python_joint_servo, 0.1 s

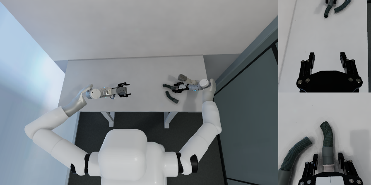R joints 61 42 -67 -35 33 -8 71, 538 -310 25, 25 68 -70, 94 -34 0, 47. L joints -91 61 96 -111 -45 17 -28, 449 46 211, 35 -74 -58, -91 -12 -40, 58. Camera 15 -36 1194, 39 1 -92, -1 -100 -1
right.servo_j([1.062, 0.731, -1.172, -0.604, 0.583, -0.132, 1.236])
right.gripper.move(0.047)
left.servo_j([-1.587, 1.065, 1.674, -1.942, -0.786, 0.305, -0.491])
left.gripper.move(0.058)

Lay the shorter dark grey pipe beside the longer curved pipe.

right.servo_j([1.067, 0.757, -1.170, -0.645, 0.585, -0.108, 1.239])
right.gripper.move(0.058)
